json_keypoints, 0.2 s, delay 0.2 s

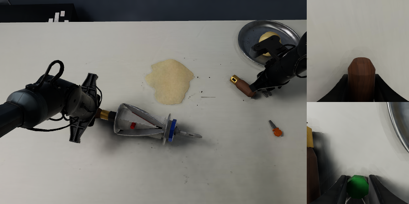R 477 -295 13, 22 12 -97, 49 -87 0, 24. L 381 177 36, 32 -6 -94, 91 -24 33, 28. Camera 66 22 640, 49 -1 -87, -1 -100 0
{"right": {"points": [450.9, -310.0, 128.7, 466.5, -276.0, 12.6, 488.0, -314.3, 12.6]}, "left": {"points": [342.2, 183.5, 149.1, 402.8, 170.8, 43.7, 359.3, 182.3, 28.0]}}

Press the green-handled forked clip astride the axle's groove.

{"right": {"points": [433.1, -316.1, 138.8, 449.7, -291.8, 22.1, 461.8, -307.8, 22.2]}, "left": {"points": [342.1, 183.5, 149.2, 390.5, 174.0, 39.3, 371.9, 178.9, 32.6]}}
